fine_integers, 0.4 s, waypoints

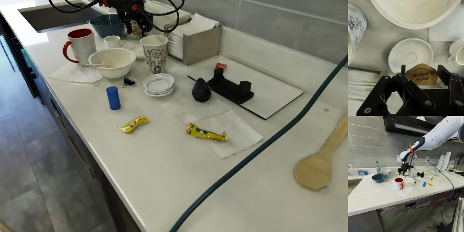R 730 130 84, 20 14 -97, 1 99 14, 62. Camera 69 -422 387, 67 40 -63, 51 -86 -1
73042,13004,8435,290,29365,2082,6196

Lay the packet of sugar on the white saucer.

73900,12806,8039,504,29280,1775,4572
